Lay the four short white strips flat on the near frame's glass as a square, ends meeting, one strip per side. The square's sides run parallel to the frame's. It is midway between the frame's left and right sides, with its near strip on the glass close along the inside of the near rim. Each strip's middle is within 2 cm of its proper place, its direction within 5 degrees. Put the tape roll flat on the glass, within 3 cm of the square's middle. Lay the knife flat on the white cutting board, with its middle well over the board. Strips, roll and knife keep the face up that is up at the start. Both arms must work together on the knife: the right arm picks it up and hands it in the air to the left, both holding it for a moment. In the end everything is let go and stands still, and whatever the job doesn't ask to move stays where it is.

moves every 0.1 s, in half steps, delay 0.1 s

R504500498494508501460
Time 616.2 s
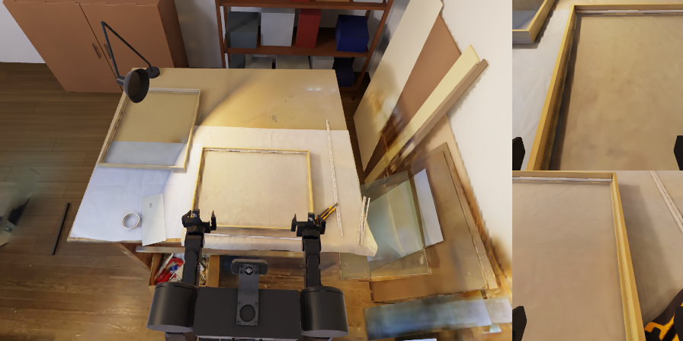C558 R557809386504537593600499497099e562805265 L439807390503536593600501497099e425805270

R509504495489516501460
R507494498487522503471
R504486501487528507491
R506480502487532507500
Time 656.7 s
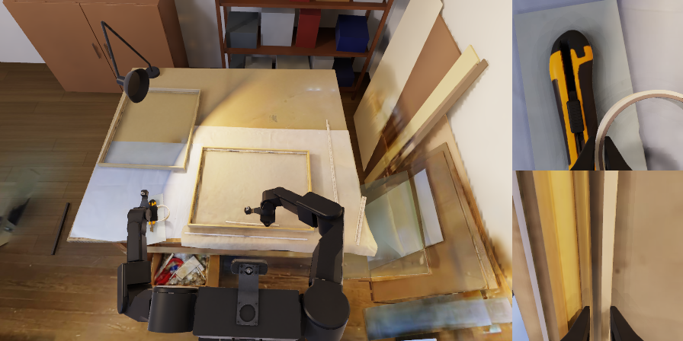C558 R513828381499596473505527596013e568740358 L381818393498588547600499505006e384783292

R555434508506506502516 L573472528509514502494
R563448505507512501516 L574474526507514503494e507500521
R566470489504522501510e578464476 L574474523506514502494e504498524
R561480485506530502500e578470470 L572472525506516502494
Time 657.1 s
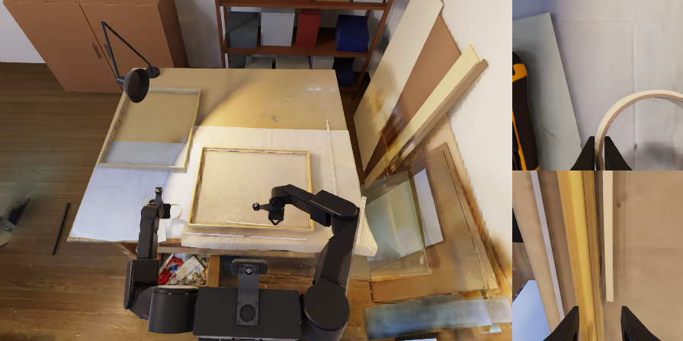C558 R523820381497597475514525596028e579735355 L395818397502588547600500497006e388786296

R571482485506530499500 L571472526507514501494
R575486483506532499500 L577474526507514501494
R571488482506534499500 L576476523507512501494
R565488480504532501500 L574476523507512501494
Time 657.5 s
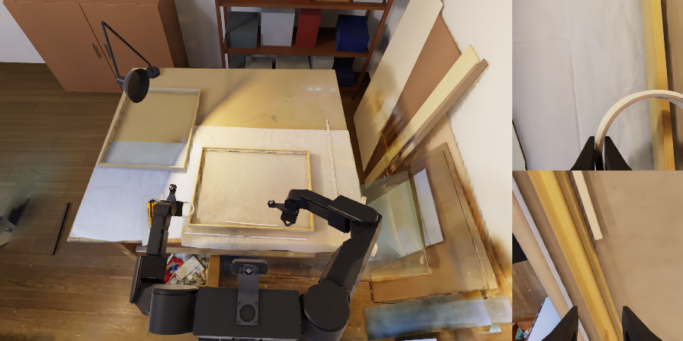C558 R539819379494598481539520590029e594731348 L409818400506588547599500489006e392787301

R562490480503532503500 L574474523507514501494e512496530
R563494479503534500500 L571474524507514501494e509494533
R566496476503536500500 L569474522507514501494
R563494476503534503500 L571476524506512499494
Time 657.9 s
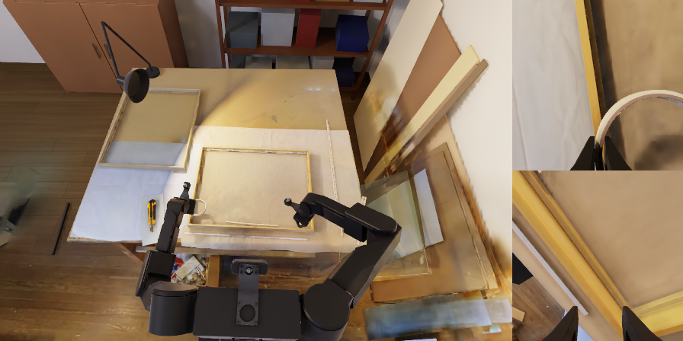C558 R553818377491599487561516577029e606730339 L423818403509588546598500481006e397788306

R564494477503534500500 L575480522506512499494
R565496480501534498500e549504442 L572482522506512499494
R562494480503534500500e544504443 L568484521504512501494
R563496482504536498500 L565488521503512500494e518490538
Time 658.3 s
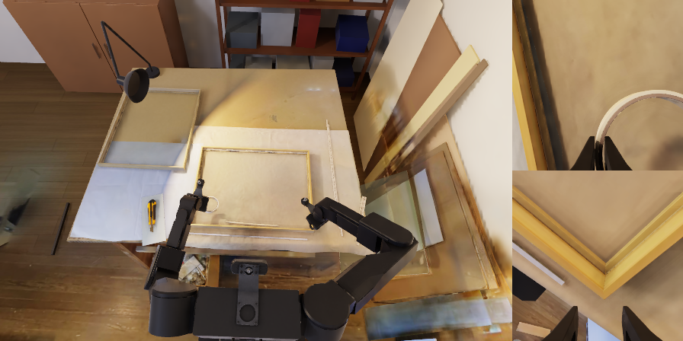C558 R567818375490599492580513559029e616729328 L439816407514587547596499473006e403789312

R568492483503536497500 L565490521503512500494e518490538
R565492483503534500500 L562490519502512501494
R563494482501534498500 L566492520503510500494
R568496480501536496500 L568490521503510500494
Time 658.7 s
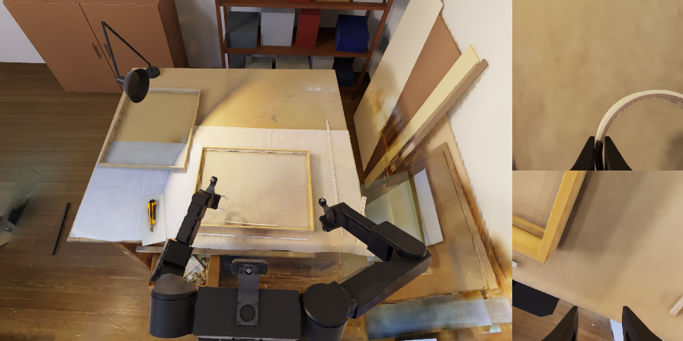C558 R582818372492600496593509535029e622728319 L453816410518587546594500465006e409789319

R564496485503534497500 L563492520502510501494
R564496485501534498500 L562492522502510501494
R568496485501536496500e519500457 L563492520503512500494
R572496486501538496500e518500458 L563494520503512500494
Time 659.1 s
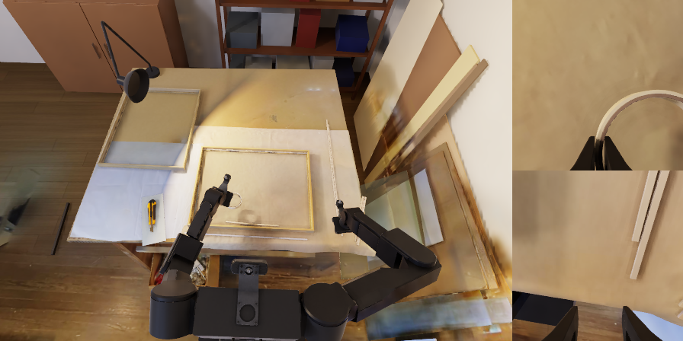C558 R595818369494600499599506510029e626726312 L467816413521587544591499458006e417788325

R575498486501538496500 L561494520502510501494
R581496488501540496500 L562494522502510501494
R580496490501540496500 L562500522502510501494e531480538
R578498489499538494500 L556510520502510501494e528480533
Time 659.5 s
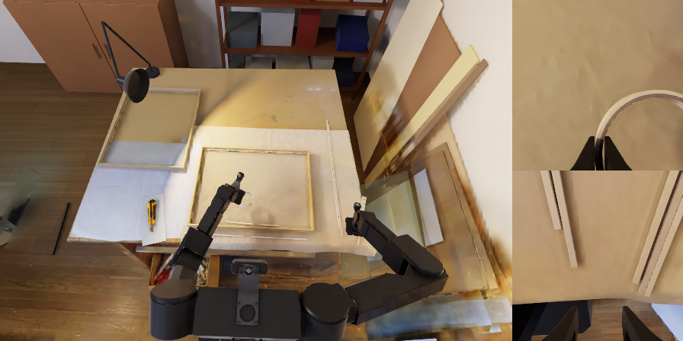C558 R609818366497600500599503484029e629726306 L481816416525587543587500451006e424787331

R549498493500524497500 L528510513502506501494
R528512497500512497500 L507524508
R514524498500506500500 L496534505
R515528497500506500500 L494540501
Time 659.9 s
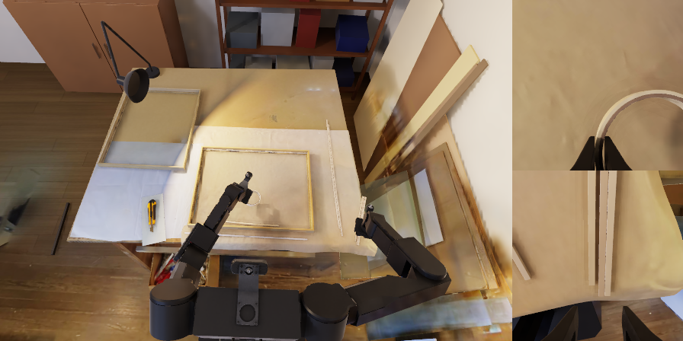C558 R619820365500600500595500469029e630725304 L488820419526586543585500448006e429785335

R506520502 L497528500
R493518505 L496518499
R491520505 L493514499
R490522502 L493512499
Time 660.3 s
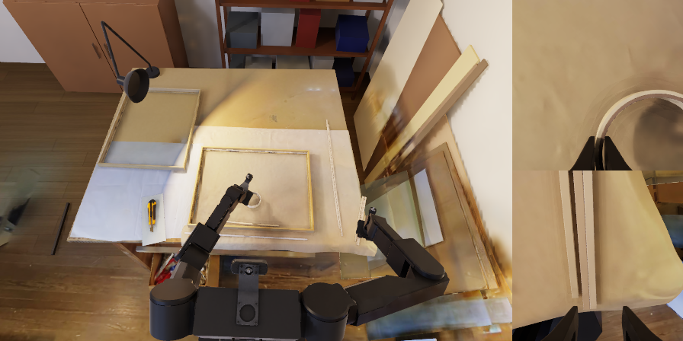C558 R621824364501600501594499467029e629727304 L489824419526586543585500448006e430785335

R493518502 L491512498
R495516503 L494512498
R492518504 L494512498
R492518504 L495512496
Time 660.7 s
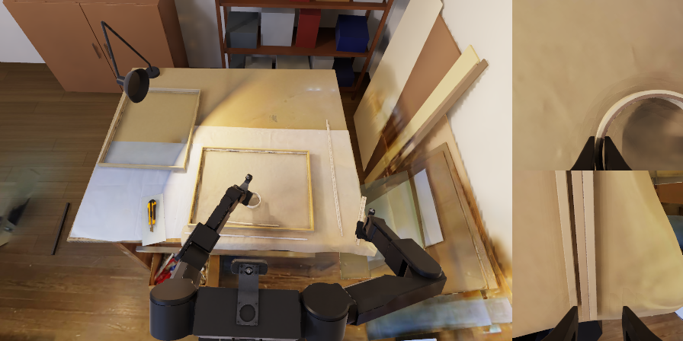C558 R621827364501600501594499467029e629729305 L489826420526586543585500448006e430785335

R490512502 L494508495
R493506502e498512499 L494506495
R493504502e500510497 L494506495
R495502503 L493506497500500500529
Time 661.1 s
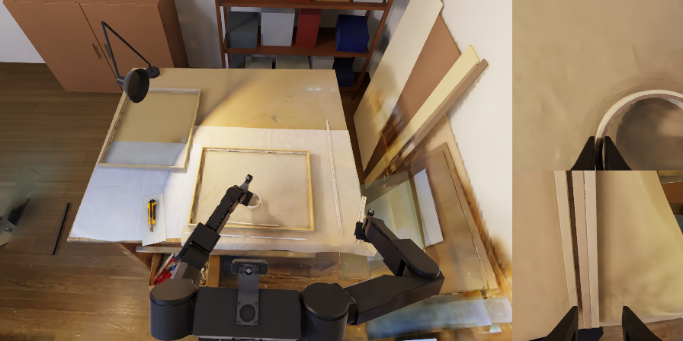C558 R621829364501600500594499466029e628730306 L489827420526586543585500448006e430785335

R494498508 L493506497500500500529
R494498508 L493506497499500502522
R494498508 L493504497
R495498506 L493502499
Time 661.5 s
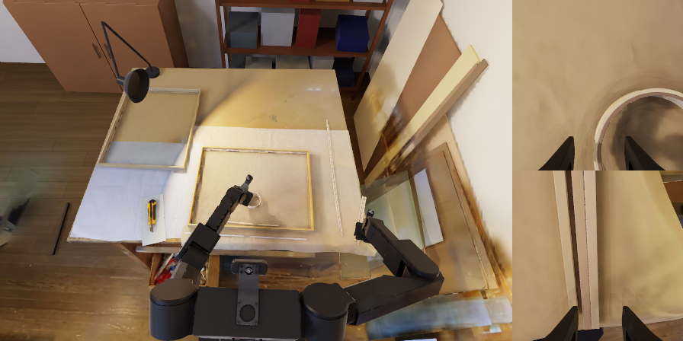C558 R620829364501600500594499467029e628731305 L489827419526586543585500448033e430785335

R499498504 L493502499
R500498503 L498500499
hold
hold
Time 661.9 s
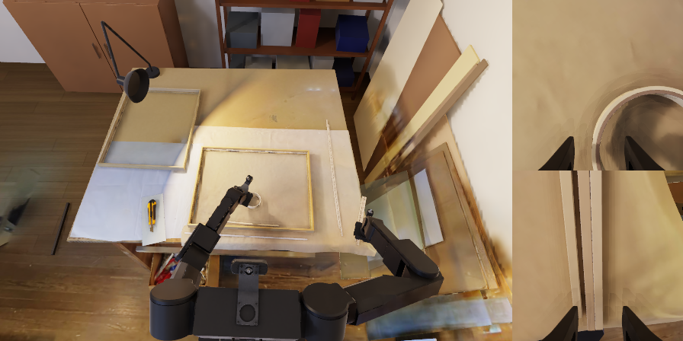C558 R620829364500600501594500467029e628731306 L489827419526587543585500448033e430785335

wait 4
R500502500500502500486
R500504500500502500486
R499506502500500500493
R498508499
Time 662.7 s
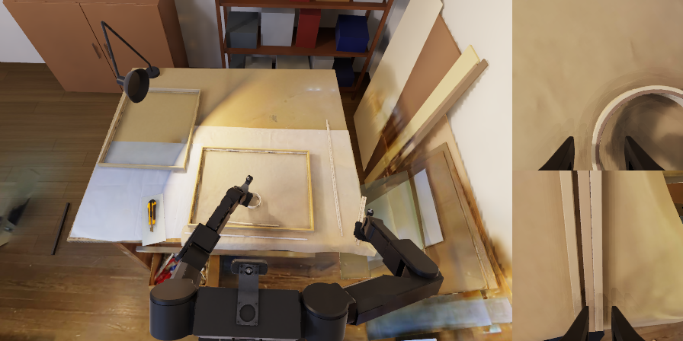C558 R620829365500600501594500467015e628731306 L489827419526587543585500448033e430785335

R500510497
R501510496
R501512493
R499514492
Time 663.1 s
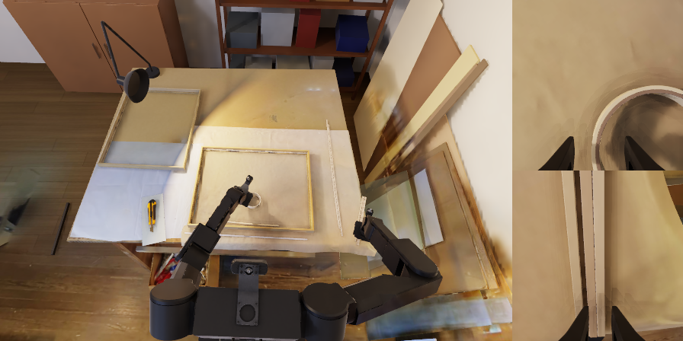C558 R620830366500600501594500467015e628732306 L489827419526587543585500448033e430785335

R500516490
R500516490
R500514490
R499514492
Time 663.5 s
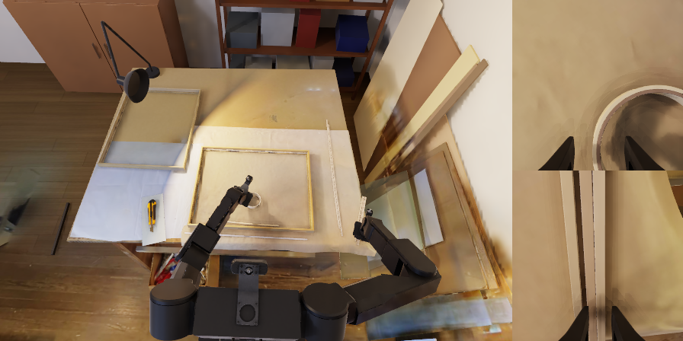C558 R620831366501600502594500467015e627733307 L489827419526587543585500448033e430785335

R499512492
R499510492
R499510489
R498510490
R498508490
R498508493
R498506493
R499506492
R499506492497500500536
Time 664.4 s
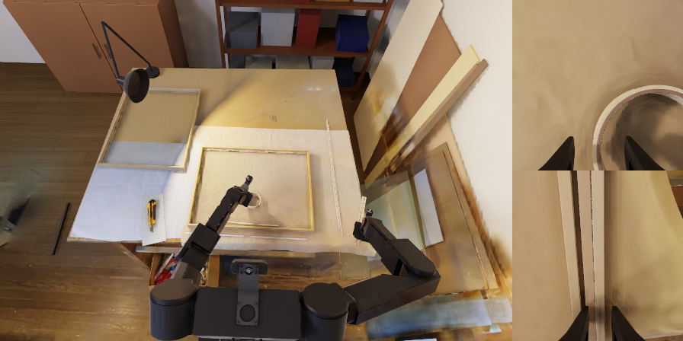C558 R620832366501600502594500467015e627733307 L489827419526587543585500448033e430785335

R498508493497500500536
R493508492497500500523
R491508492499498502505
R489508494
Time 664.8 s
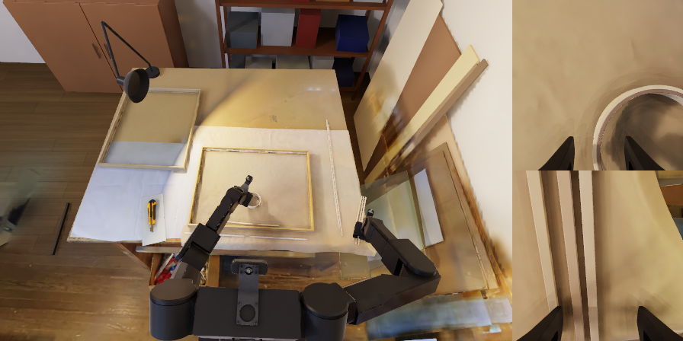C558 R621832366501600501594499465050e627733307 L489827419526587543585500448033e430785335

R492506494
R492506494
R492490494
R493476492
R494476495
R503480503
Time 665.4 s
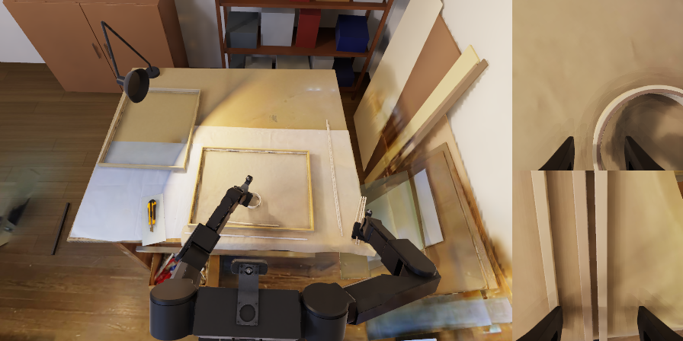C558 R619831365500600500594500467050e627733307 L489827419526587543585500448033e430785335

R516484500501502498466
R517484501501504498466
R516484503503504497479
R516484503
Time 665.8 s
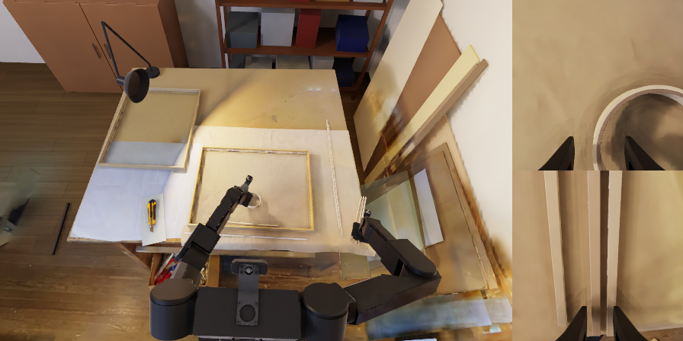C558 R618831364499600500594500467015e628733307 L489827419526587543585500448033e430785335

R510486503
R503490505
R499496504
R499498504
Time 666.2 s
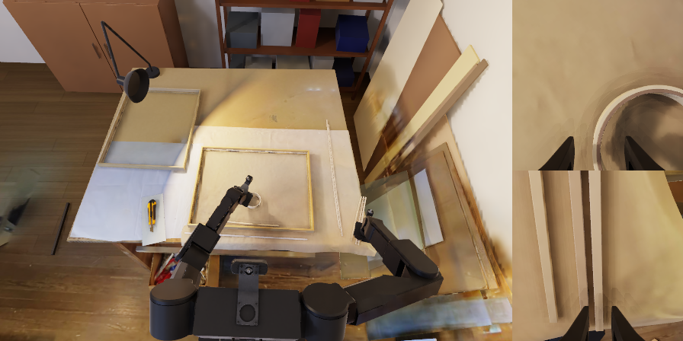C558 R620829364500600500594500466015e628731306 L489827419526587543585500448033e430785335

R500502503
R500504500
R500508500
R500510500
R500512497
R501514496
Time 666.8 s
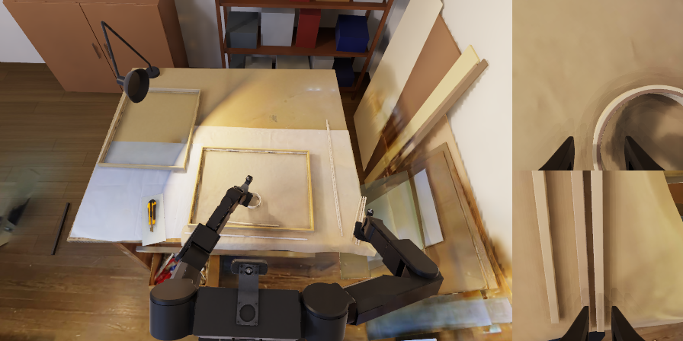C558 R620829365500600501594500466015e628731306 L489827419526587543585500448033e430785335

R501518496
R500518497
R498520496
R497522495
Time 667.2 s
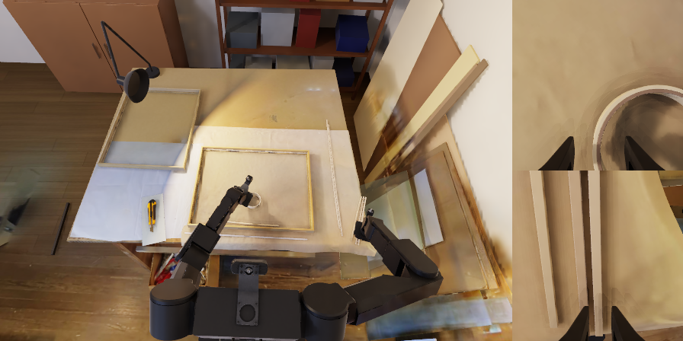C558 R620829366501600502594500466015e628732306 L489827419526587543585500448033e430785335

R499524492
R499524489
R497522487
R496520489
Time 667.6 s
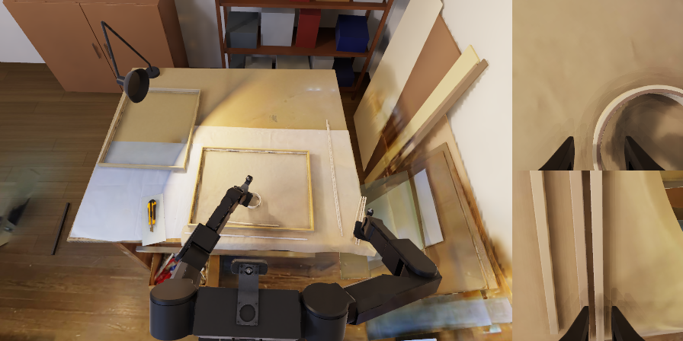C558 R621830366501600503594500466015e628732307 L489827419526587543585500448033e430785335

R498518490
R498518490
R499518489
R496518489
R496514492
R498510493
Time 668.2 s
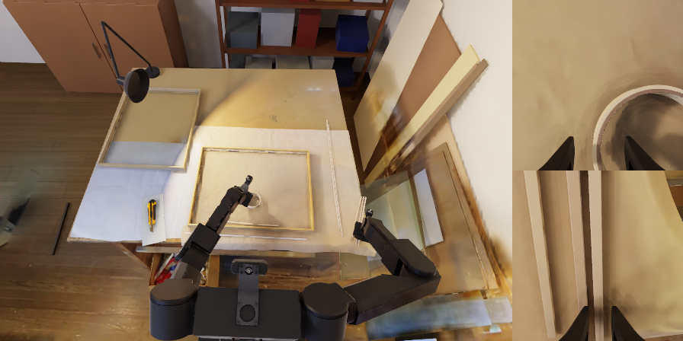C558 R620832366501600502594500466015e627733307 L489827419526587543585500448033e430785335

R498510493
R497510495497500500485
R498510493497500500485
R502510491496500499495
